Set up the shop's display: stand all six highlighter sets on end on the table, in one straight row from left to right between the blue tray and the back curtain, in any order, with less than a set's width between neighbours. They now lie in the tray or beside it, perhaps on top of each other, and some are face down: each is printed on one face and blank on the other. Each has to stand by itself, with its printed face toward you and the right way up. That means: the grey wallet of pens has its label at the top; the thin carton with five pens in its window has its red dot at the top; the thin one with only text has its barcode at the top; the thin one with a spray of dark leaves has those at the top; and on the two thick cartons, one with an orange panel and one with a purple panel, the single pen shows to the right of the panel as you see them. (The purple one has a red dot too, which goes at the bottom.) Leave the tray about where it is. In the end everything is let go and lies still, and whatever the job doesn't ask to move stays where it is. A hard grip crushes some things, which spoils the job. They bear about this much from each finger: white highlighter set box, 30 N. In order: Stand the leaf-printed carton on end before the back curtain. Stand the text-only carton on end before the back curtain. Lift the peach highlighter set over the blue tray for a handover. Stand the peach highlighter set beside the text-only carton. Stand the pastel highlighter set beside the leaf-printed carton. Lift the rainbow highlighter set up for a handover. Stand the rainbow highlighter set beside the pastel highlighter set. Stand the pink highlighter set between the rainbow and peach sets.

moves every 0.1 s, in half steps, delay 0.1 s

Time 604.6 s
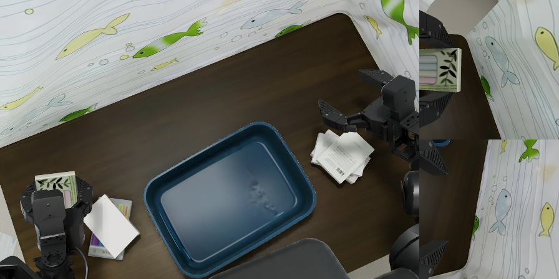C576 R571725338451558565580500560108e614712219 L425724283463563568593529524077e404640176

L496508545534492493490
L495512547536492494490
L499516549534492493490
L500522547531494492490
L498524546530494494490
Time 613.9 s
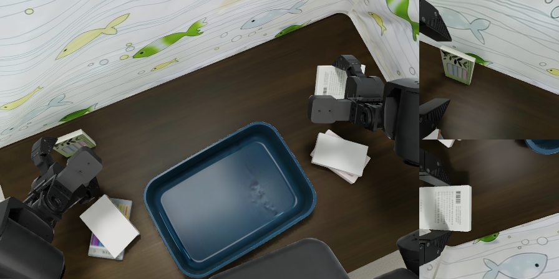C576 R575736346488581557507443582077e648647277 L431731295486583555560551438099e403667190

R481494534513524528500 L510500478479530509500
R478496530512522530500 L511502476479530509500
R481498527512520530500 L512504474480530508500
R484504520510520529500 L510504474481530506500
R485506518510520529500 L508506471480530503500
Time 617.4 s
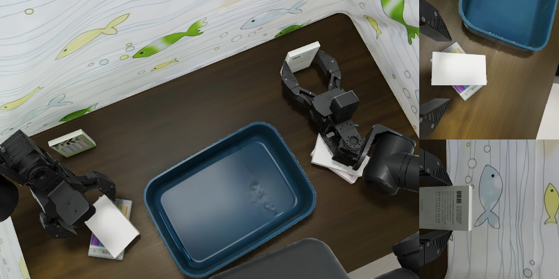C576 R557742364461518590592501540077e639686268 L445738262524594476429500429099e404664207

hold
R500502500 L503510499
R500504500 L504518495
R500504500500502500523 L508532490
R500504500500502500523 L511542487
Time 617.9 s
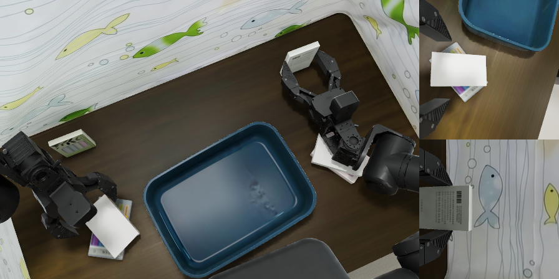C576 R557743364461518590592501539080e639686268 L446741262524594477429501429099e404665207

R502500501500500500518 L514550484
R504500501500500500508 L515554482497502501500
R507496494 L514548484
R509492486 L511540487
R506488472500496500500 L507528492500500500470
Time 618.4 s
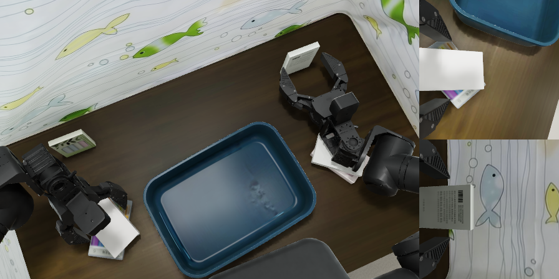C576 R558743362462518591592501539099e640685268 L449753259524594476429501430099e405668207

R503488463502494501500 L505520491499500502470
R497488456502490501500 L502512494499500502475
R488490451500486500500 L503506497498500499489
R482486451502482501500 L501504498498500499493
R476484449502478501500 L501504496500500500493
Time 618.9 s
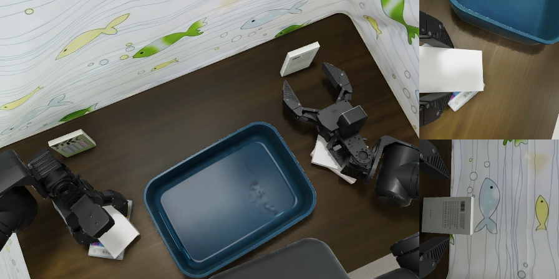C576 R556739352452516586588501548099e644680267 L450755259524594476429500430076e405669207

R478484449502478501500 L501492496500500500493
R477482451502480501500 L501478496
R477486451502480501500 L502454501
R476484451504478501500 L505436510503500499490
R480486456504482501500 L518432520507504494490
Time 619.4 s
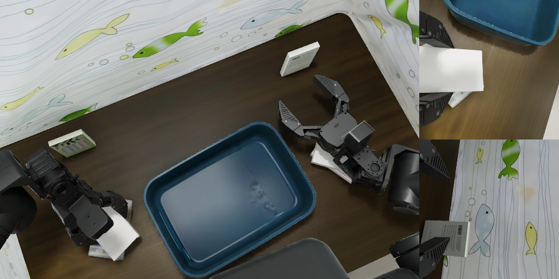C576 R550735339436513576577500564099e646675267 L451747258525594476429501430076e404667206

R482486461502484501500 L528434523508506490490
R485488467502486501500 L528444521508504490490
R487488472502488501500 L535450526510506489490
R486490469502488501500 L543450529512508485490
R484488468502486501500 L550448533514508484490
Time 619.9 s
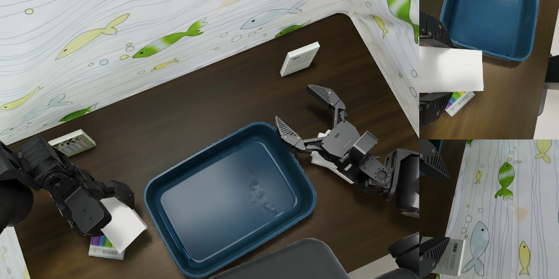C576 R546732331427511568568499573099e648672267 L460733263534592481426513434076e404664208

R489492477502490501500 L533464525510504489490
R491490478502492501500 L536466524510506489490
R487490472501488503500 L547462530512506485490
R485488467501486503500 L555456535515508482490
R492494480502492501500 L532472523510506489490
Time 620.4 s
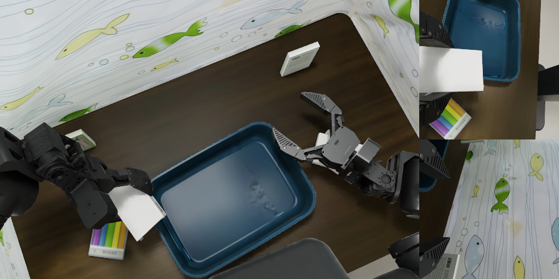C576 R542729324421509560560498580099e648671268 L471724270545589488425530440076e405664212

R489492479502492501500 L533476525510504489490
R485488471502488501500 L548472532514506484490
R485488467502486501500 L554468533516508485490
R483486464504484501500 L554474533519508484490
R479484458503482503500 L559478537522508480490
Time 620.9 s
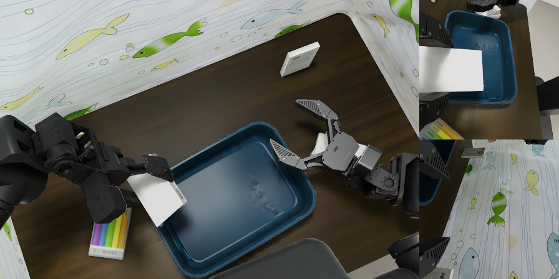C576 R539727317415507552551497586099e649669268 L483718278555583496427546449076e406665216

R486488469501488503500 L542486526514506486490
R485488467504486501500 L537488522516506485490
R480484456506482502500 L545488529525506479490
R479482458505480504500 L543492527525508477490
R480484461503480503500 L539494523525508477490
